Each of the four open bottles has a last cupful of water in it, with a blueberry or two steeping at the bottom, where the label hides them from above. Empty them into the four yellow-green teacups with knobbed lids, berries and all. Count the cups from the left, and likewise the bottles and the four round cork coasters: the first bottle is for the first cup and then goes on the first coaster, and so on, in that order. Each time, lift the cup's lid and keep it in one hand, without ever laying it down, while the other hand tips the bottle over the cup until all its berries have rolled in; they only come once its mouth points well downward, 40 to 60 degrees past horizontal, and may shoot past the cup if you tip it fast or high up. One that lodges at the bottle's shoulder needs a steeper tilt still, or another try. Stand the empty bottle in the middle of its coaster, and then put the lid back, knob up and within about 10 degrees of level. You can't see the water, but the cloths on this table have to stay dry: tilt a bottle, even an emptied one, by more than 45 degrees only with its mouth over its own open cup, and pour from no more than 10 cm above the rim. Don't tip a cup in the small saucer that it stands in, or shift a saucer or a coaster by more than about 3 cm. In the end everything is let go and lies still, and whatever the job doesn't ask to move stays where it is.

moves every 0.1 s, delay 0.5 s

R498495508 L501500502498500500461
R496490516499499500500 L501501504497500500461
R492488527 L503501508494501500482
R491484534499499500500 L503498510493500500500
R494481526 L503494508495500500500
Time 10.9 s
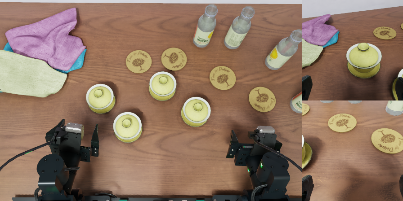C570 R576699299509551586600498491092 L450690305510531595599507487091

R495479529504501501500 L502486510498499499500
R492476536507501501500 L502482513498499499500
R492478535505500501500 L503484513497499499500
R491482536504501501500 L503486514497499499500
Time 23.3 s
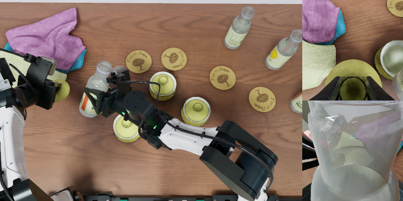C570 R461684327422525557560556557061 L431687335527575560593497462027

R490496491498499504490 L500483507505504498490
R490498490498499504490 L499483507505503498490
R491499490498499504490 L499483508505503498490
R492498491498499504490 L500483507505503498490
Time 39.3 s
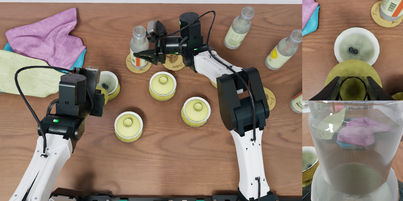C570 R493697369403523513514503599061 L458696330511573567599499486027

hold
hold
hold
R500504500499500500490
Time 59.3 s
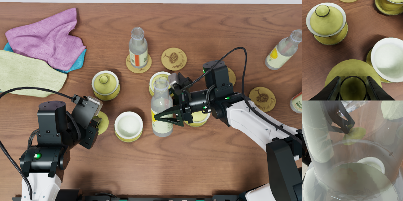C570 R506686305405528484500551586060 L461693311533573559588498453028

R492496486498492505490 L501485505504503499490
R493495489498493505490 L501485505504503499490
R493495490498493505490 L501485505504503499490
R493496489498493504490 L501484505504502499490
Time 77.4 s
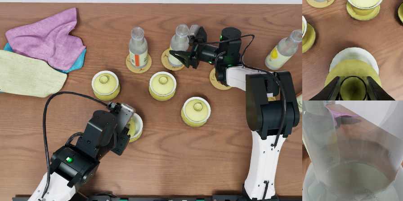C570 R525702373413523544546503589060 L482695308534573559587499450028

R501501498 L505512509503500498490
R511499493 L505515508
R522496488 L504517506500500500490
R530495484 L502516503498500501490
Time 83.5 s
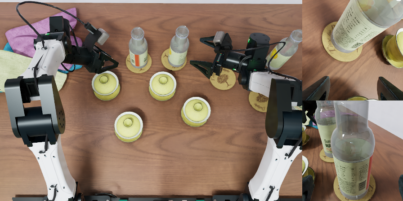C570 R542698365413523544545503589090 L474709366579558520553452430052

L497500510503503495500
L497499509503502495500
L498497508504502496500
L499495506503502496500
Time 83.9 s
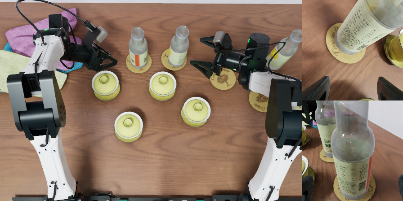C570 R542698365413523544545503589090 L473711369580557518550451429052

L500495505503501496500
L500496505504501496500
L500496504503501496500
L500497504502500497500
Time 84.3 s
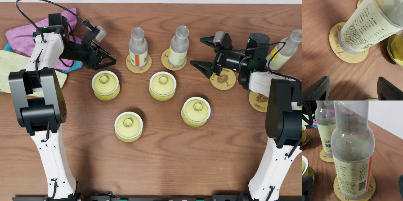C570 R542698365413523544545503589090 L472713370581556516549450429052

L500498503
L500498502
hold
hold
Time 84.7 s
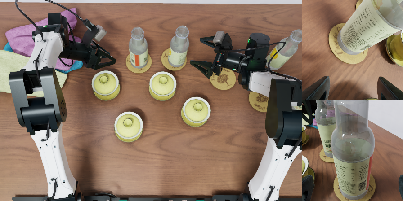C570 R542698365413523544546503589090 L472712371582554516547449428052

hold
hold
hold
L499504500500501500460
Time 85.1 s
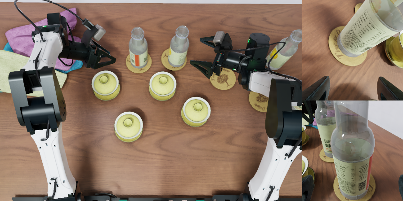C570 R542698365413523544546503589090 L472712371584553516546449427052

L498507500499501500460
L498512499499502500470
L499514498498504500488
L500518496497506500500
L501520496498507500500
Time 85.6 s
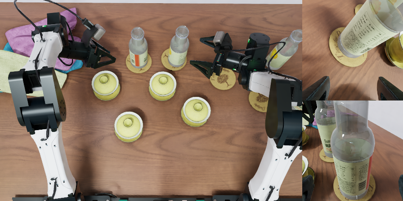C570 R542698365413523544546503589090 L472712372584552517546450427022

L500521495499508500500
L500521493499509500500
L500518492499509500500
L499516490500509501500
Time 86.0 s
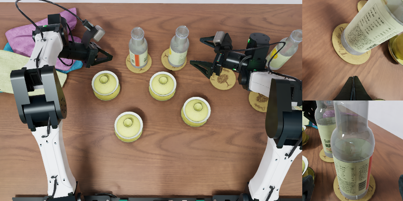C570 R542698365413523544546503589090 L472717371584553511543446428000

L499512488500508501500
L498509486500508502500
L498506486501506502500
L497506486501505503500
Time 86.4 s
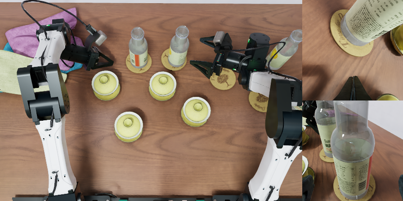C570 R542698365413523544546503589090 L472723369586552503538442428000

L497505483500504503500
L497504481499503503500
L498499485500502503500
L498494486500502503500
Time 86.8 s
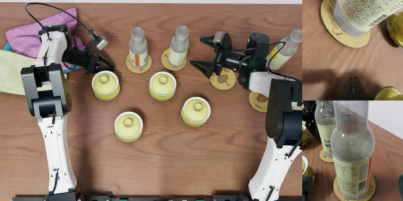C570 R542698365413523544546503589090 L473725366586550497532441426000

L498494485499502503500
L498494486499502503500
L498494486500502503500
L498495485500502503500
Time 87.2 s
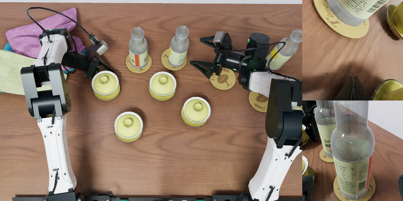C570 R542698365413523544546503589090 L473728363586550496531441425000

L498494486500501503500
L498494487500501503500
L499494488499501503500
L499494489499502503500
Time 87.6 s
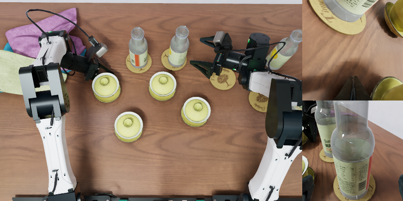C570 R542698365413523544546503589090 L472728361587550496530441425000

L499494491499502503500
L499494491499502504500
L499494491499502504500
L499494491499502503500
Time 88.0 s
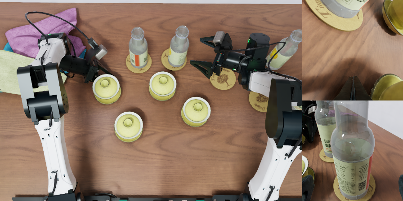C570 R542698365413523544546503589090 L472728359587550496530441425000

L499494493
L500494497
L500495499
L501497499
hold
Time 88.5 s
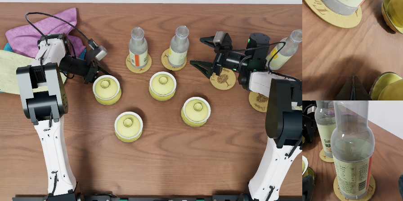C570 R542698365413523544546503589090 L472728358586551494531441426000

hold
hold
hold
L500500505500499500500
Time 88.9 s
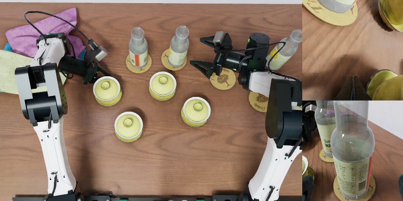C570 R542698365413523544546503589090 L472727357585552494531441425000

L499499509501498500500
L499493514502495500500
L498487520504492500500
L498475520505489500500
L499465516505486499500
L497455515504485500500
L496450515502485502500
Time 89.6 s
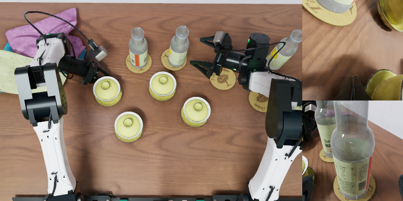C570 R542698365413523544546503589090 L471727359585553496532443424000

L496454513502485504500
L496463511502484507500
L499475505501482509500
L501483502500481510500
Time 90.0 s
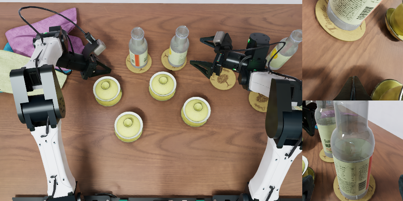C570 R542698365413523544546503589090 L470718364583556510541453421000

L506490498498480511500
L508494498498478512500
L507500496498476513500
L506504495498474513500
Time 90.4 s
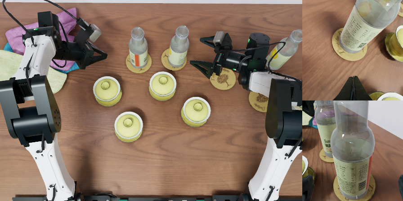C570 R542698365413523544546503589090 L467701370576558529555467423000

L504507494498473513500
L503509494499472513500
L502511494499470514500
L501512493500469515500
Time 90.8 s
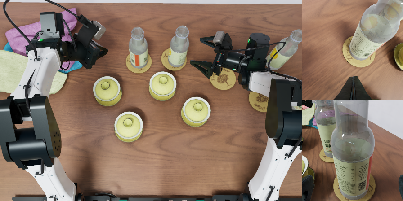C570 R542698365413523544546503589090 L470695368559565547573482434000

L500513493500469515500
L498512493501468515500
L497512493501468515500
L497510492502467516500
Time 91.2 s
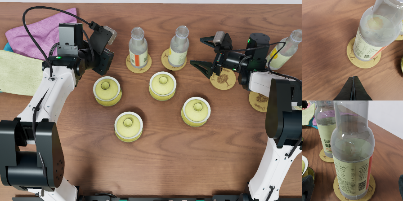C570 R542698365413523544546503589090 L473695363541570558585493448000

L496510491502467516500
L495511491502467516500
L494511495502468515500
L496508501504470513500
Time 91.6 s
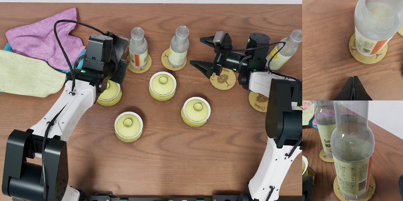C570 R542698365413523544546503589090 L477698357512575565595509471000

L497501507507475510500
L499499509508479508500
L499501508507481507500
L502503507506483507500
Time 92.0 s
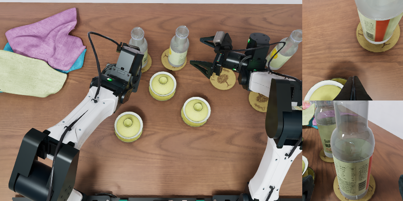C570 R542698365413523544546503589090 L478702348483578560596526493000

L502503507505486506500
L503503509505486506500
L503504509505486506500
L504503510506489505500
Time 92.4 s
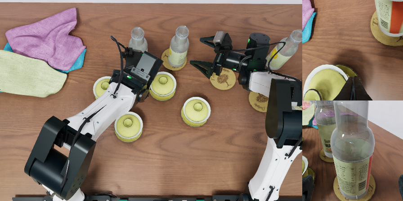C570 R542698365413523544546503589090 L477702346468575557594534508000

L503502510506492503500
L503499510506495502500
L503499510506496502500
L503501509505497502500
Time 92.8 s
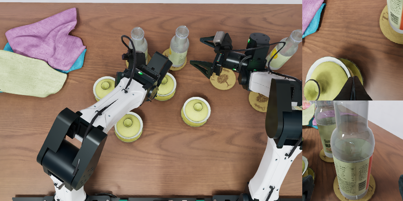C570 R542698365413523544546503589090 L477704344456574551589541518000

L503501509504497502500
L502501507503498502500
L502500505502498501500
L501500502
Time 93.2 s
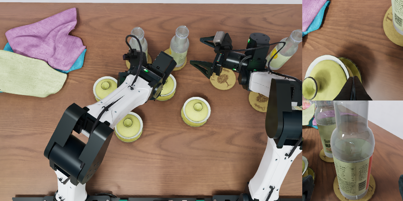C570 R542698365413523544546503589090 L478704344454573551589541522000

hold
hold
hold
L500509500
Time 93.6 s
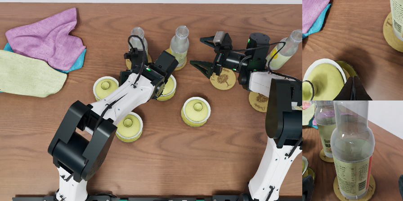C570 R542698365413523544546503589090 L478704346451570552587542525000

L501517500
L500524500
L497528496
L492531492497501502500
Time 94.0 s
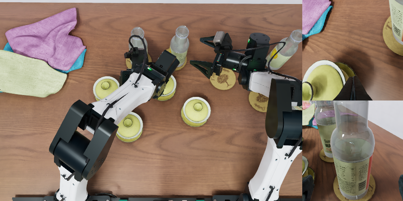C570 R542698365413523544546503589090 L478704346451570552587542526000

L490533490497501502500
L489530490496501503500
L488528490495501503500
L488523491496501503500
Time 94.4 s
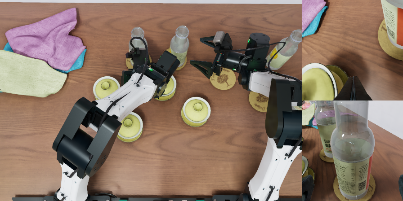C570 R542698365413523544546503589090 L480708348452569554588539527000

L488520491496501503500
L487516491496501503500
L486514491496501503500
L484511491496501503500
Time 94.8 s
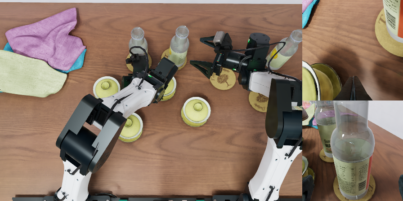C570 R542698365413523544546503589090 L479716348452569554588539528000

L482509491496500503500
L482506492496500503500
L483504493497500502500
L485502493497501501500
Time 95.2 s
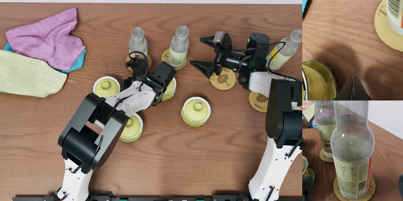C570 R542698365413523544546503589090 L479719347453569555588539527000

L486501493
L489499494
L491497495
L491497496
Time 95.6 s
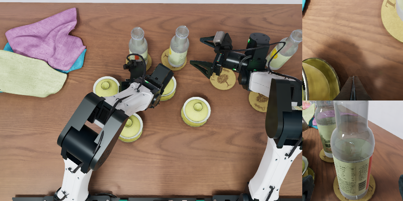C570 R542698365413523544546503589090 L476721346452569554587540527000

L491497496
L491497496
L494497497
L498497498
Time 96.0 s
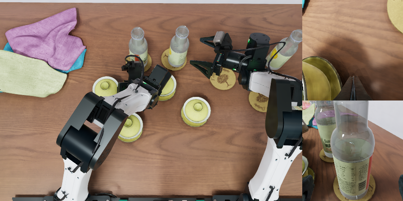C570 R542698365413523544546503589090 L475722345451569553587542526000

hold
hold
hold
hold
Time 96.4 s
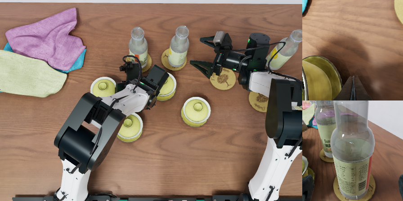C570 R542698365413523544546503589090 L472721344451569552587542526000

hold
hold
L503499501
L506497502
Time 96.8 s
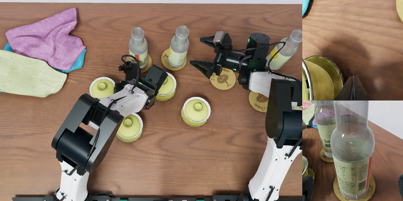C570 R542698365413523544546503589090 L472721344451570552587542525000

L510490503
L513482505
L516467509503499499500
L519455512505499498500
L520444513507500496500
L519438512508500496500
L515455510507499497500
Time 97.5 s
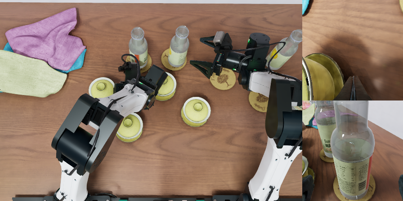C570 R542698365413523544546503589090 L472720343450571549586545523000

L513474509506499497500
L509490506504499499500
L508494504503500499500
L508494505503500499500
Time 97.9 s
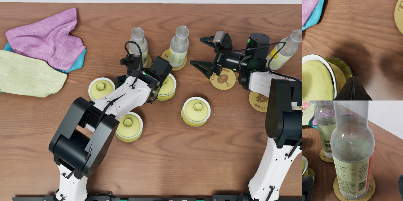C570 R542698365413523544546503589090 L475704344450571549586545523000

L508494504503500499500
L507494504503500500500
L504497503
hold
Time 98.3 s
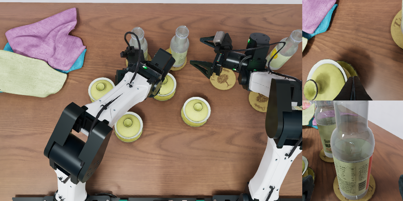C570 R542698365413523544546503589090 L475701345450571550587543524000

hold
L499503500
L499503500
L500503500
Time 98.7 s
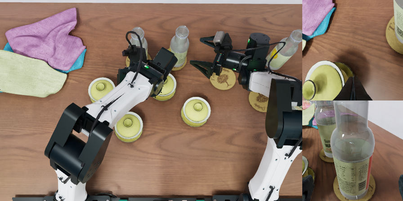C570 R542698365413523544546503589090 L478700346452570552588541525000

L500503500
L500503500
L500502499
hold
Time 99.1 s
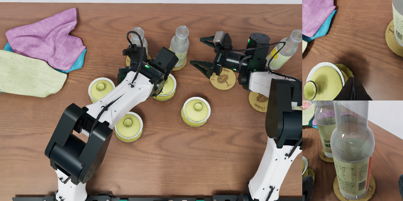C570 R542698365413523544546503589090 L477699346451570553587542526000

hold
R508500499500504499500 L503500499500502499540
R516499498500508499500 L505499499501503498540
R526499497499515499500 L508498498501506497534
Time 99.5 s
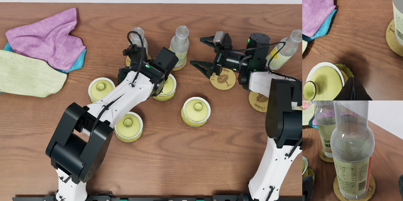C570 R542698365413523544546503589090 L477700346451570552587542526000

R532498498498519499500 L509498496501508496513
R535499498497523500500 L511497492500511495506
R537500498496526500500 L513494490499514494500
R539502498495528501500 L516491490499516493500
R540502498496529502500 L517492489499517493500
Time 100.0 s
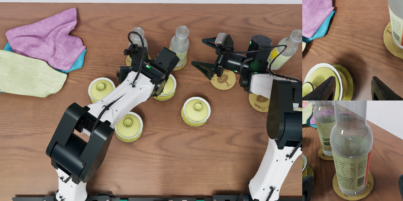C570 R547698364417523552553501585090 L480700348453569555588540525049

R541502499496529502500 L519494488498519492500
R542503498496530503500 L520496487497520492500
R543502498497530502500 L521496487497522492500
R544502498497531502500 L522496487497523492500
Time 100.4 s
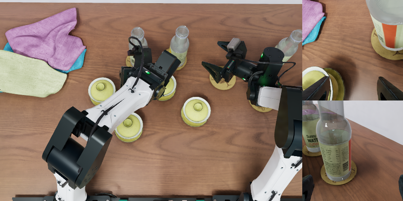C570 R556697363430523568570499572090 L483699348462569561592534518052

R544502497498531502500 L522497486497524492500
R545501497499531502500 L523497486496524491500
R546502496498531502500 L523497485496524491500
R547502495498531502500 L523497486496524491500
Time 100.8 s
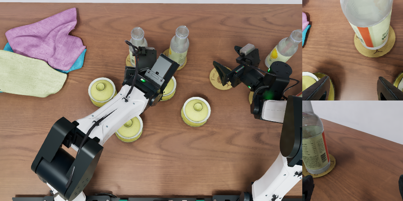C570 R567697361451523584587500550090 L489697348478570568596526504052

R547500495500532502500 L522497486496523491500
R548500494500532502500 L520497486496523491500
R548501492500531502500 L518497486496522492500
R546500492500529502500 L515496487496520492500
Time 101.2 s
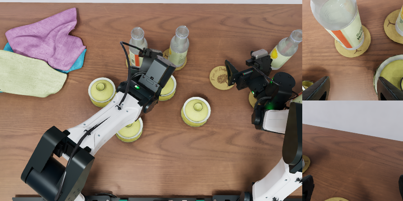C570 R579698361477524594597500523090 L496696348498572570597518485052

R536499493500523501500 L511496488497516494500
R531499493500520501500 L509496490498513494500
R527500493500517501500 L507495491499511494500
R525501493500516501500 L505495491499510495500
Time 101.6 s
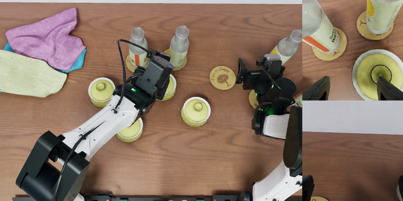C570 R591698360505525597600500495090 L504696347516573566594510466052

R522501494500514501500 L504495491499509496500
R516501495500510501500 L502495492499508496500
R514501496500509501500 L501495493500507496500
R513501496500508501500 L500495493500506496500
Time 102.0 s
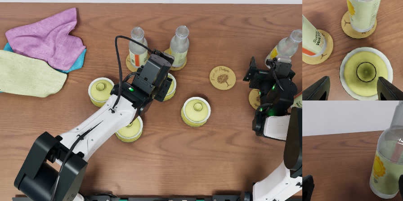C570 R601697359525524594597500474090 L508697346527574562590505456052

R514501496500509501500 L501495493500506496500
R515501496500509501500 L500495493500506497500
R515501496500509501500 L500495493500506497500
R512501498500507501500 L499495494500506497500
